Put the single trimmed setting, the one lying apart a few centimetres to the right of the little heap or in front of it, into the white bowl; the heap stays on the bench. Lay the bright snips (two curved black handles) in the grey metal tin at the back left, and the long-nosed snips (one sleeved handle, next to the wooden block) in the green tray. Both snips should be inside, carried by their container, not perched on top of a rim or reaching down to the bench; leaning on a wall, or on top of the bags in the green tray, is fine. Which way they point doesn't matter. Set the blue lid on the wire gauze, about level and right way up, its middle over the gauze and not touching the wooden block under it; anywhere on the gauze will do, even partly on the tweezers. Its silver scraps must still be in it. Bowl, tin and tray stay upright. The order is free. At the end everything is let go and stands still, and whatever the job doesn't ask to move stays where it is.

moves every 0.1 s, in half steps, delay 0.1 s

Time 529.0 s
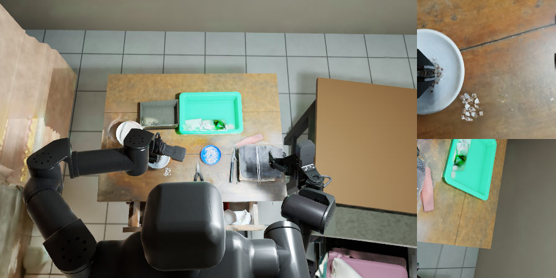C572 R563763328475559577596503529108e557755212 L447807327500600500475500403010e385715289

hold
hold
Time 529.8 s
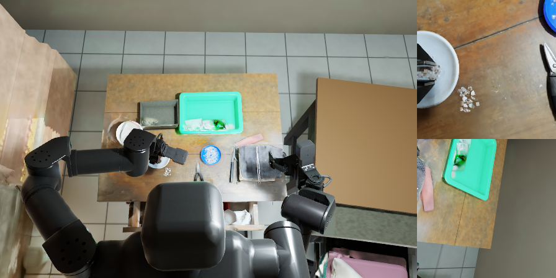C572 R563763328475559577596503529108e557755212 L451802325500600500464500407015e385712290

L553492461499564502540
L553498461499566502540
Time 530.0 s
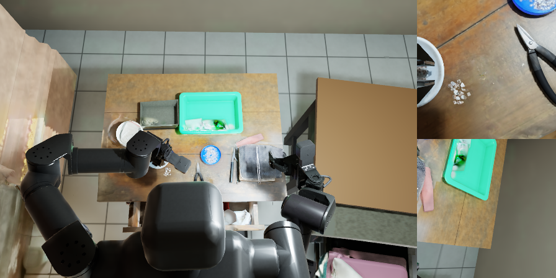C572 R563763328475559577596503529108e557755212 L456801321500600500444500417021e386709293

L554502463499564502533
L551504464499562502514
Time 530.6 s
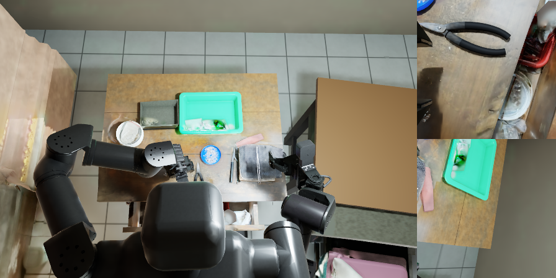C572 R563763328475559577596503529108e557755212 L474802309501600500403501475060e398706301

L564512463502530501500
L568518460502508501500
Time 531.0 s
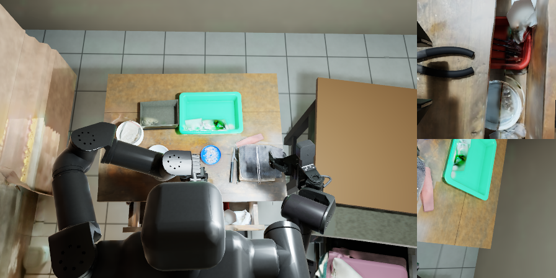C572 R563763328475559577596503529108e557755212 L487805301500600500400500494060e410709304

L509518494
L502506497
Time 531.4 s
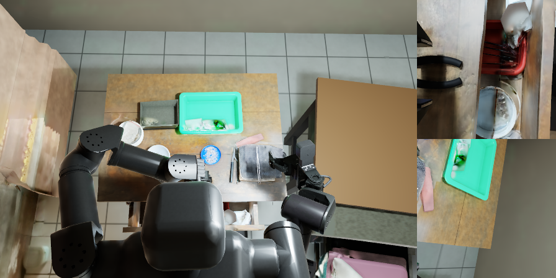C572 R563763328475559577596503529108e557755212 L490808299500600500400500494060e413712304

L499508502
L501518503
L500520500
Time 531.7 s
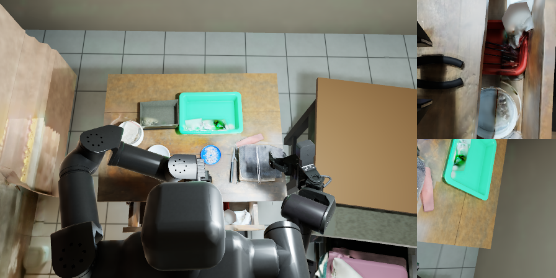C572 R563763328475559577596503529108e557755212 L490809300500600500400500493060e413712304

L498518499
L498514499
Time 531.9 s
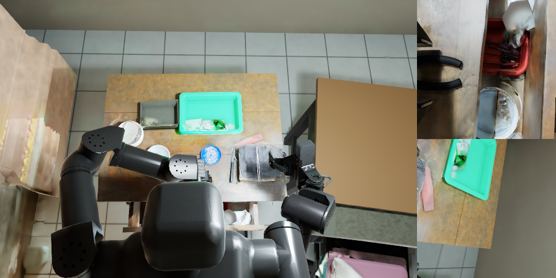C572 R563763328475559577596503529108e557755212 L490811300500600500400500493060e414713304

L499510497e495516492
L501504498500502500460e495514492
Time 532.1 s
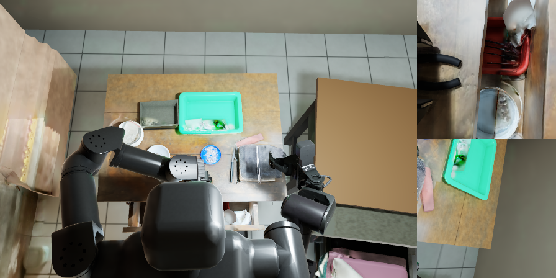C572 R563763328475559577596503529108e557755212 L490812300500600500400500494060e414714303

L499500497498500499460
L499498502500500500460
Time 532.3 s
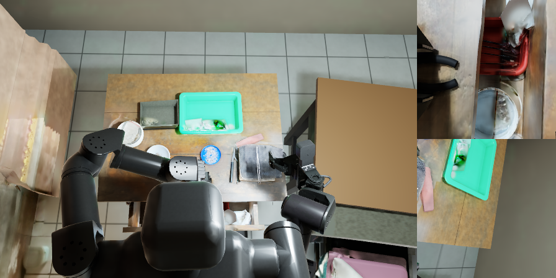C572 R563763328475559577596503529108e557755212 L490812299500600500400500494044e414715303

L499500502500500500462
L500500500500500500462
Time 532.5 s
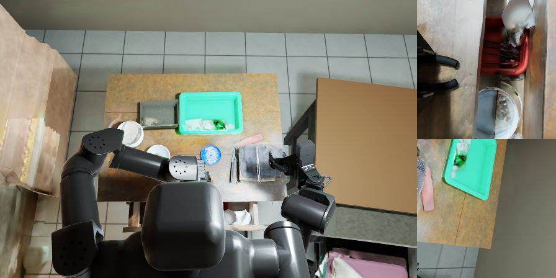C572 R563763328475559577596503529108e557755212 L490812300500600500400500494040e414715302

L500500500500500500462
L500492500
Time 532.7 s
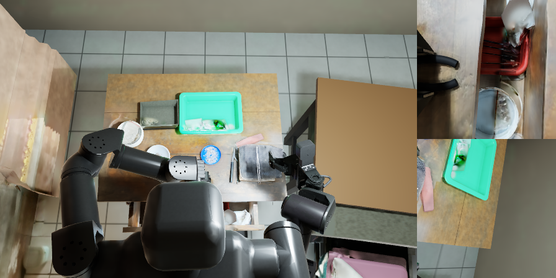C572 R563763328475559577596503529108e557755212 L490812300500600500400500494040e414715302

L500484500
L499468502
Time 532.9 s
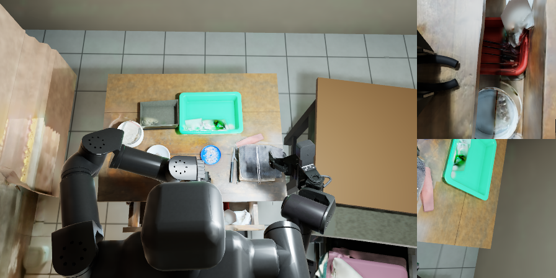C572 R563763328475559577596503529108e557755212 L490812299500600500400500494040e413715303

L498458503
L501458503
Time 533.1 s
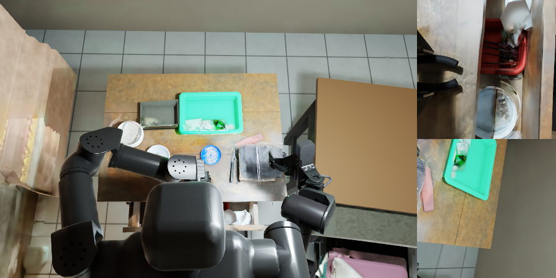C572 R563763328475559577596503529108e557755212 L489808299500600500400500494040e412714303

L501462503
L501476503e490500496
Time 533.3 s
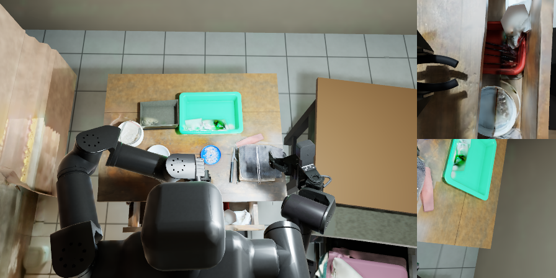C572 R563763328475559577596503529108e557755212 L490804299500600500400500494040e411712303

L501490503e493506496
hold
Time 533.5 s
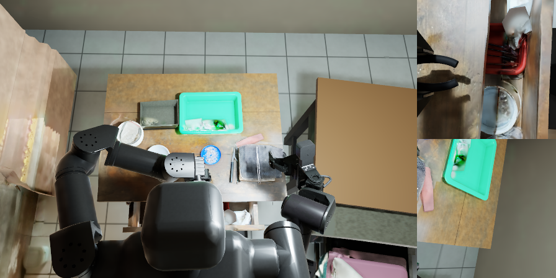C572 R563763328475559577596503529108e557755212 L490802300500600500400500494040e411712303

hold
hold
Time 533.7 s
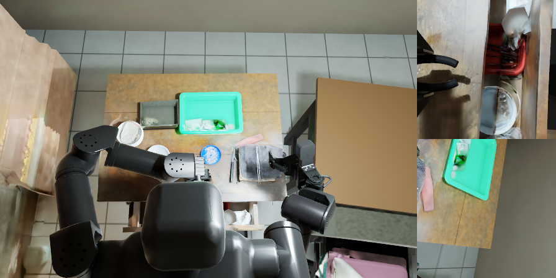C572 R563763328475559577596503529108e557755213 L490802300500600500400500494040e410712303

hold
R478510500494486491500 L490492520500486500490
R460522500488472481500 L479486541500472500490
R450528501486466477500 L469482563500460500490
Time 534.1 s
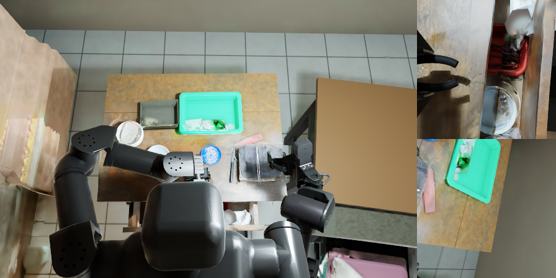C572 R561764328473561574594500534108e561754213 L488801302500600500401500488040e409712303

R448530500485466479500 L467478571500454500490
R448528500486466477500 L460482586500446500490
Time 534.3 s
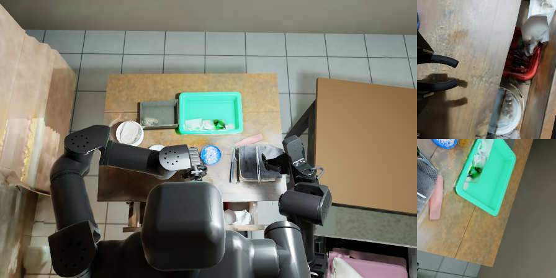C572 R556767328470568567589495546108e570752215 L485800309500600500404500473040e405712302

R450528501486466477500 L455488593500442500490
R448528503486466477500 L452494598502438501490
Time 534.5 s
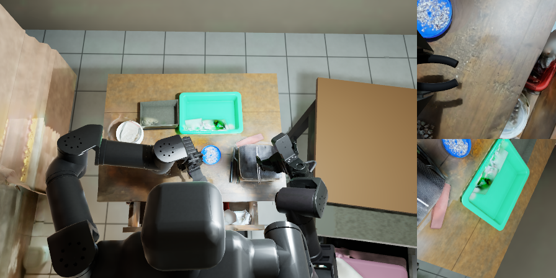C572 R550770328468573560582490556108e578749220 L481798317500600500411500454040e403711301

R450526504486466477500 L452498598502438501490
R448524503486464477500 L452500598500440500490
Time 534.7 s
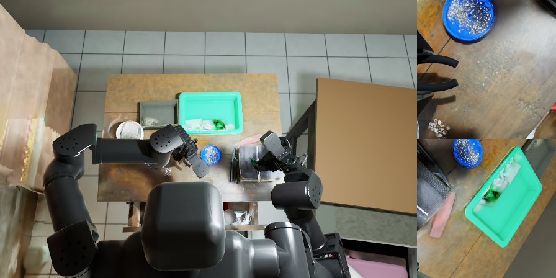C572 R545773328467579552574487566108e585746227 L476797327500600500424500436040e401712300

R450524504488466478500 L452500598500440500490
R450524504488466478500 L453500600501438498490
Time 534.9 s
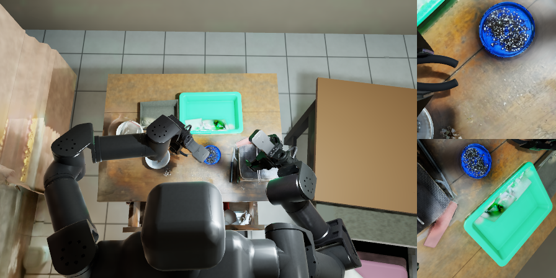C572 R540775328468584544564485575108e590743236 L471797337499600499439499420040e401713299

R450524504486466477500 L457500598501440498490e523520501
R452522505487466475500 L457500598502440501490
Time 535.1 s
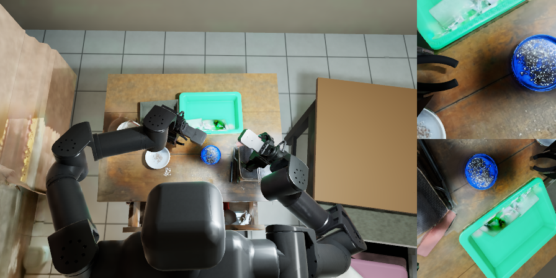C572 R535778327469588535553485583108e593739246 L466797347500600500458499409040e403714300

R452522505489464476500 L456500595500438500490
R452522508489464476500 L457502594501448498490
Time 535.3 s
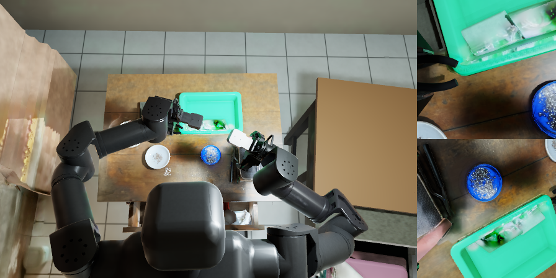C572 R530781327473592527541486590108e594736256 L461797357500600500479499402040e406716300

R456522510489466476500 L457504594503456499490
R453520510489466476500 L469528568500474500490
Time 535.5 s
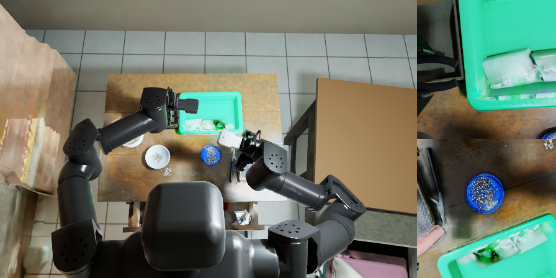C572 R525784327478596519529488595108e593732266 L456798366500600500497500400040e412716302

R452520508489466476500 L479550544500492500490
R451522509489466476500e448478578 L489556517
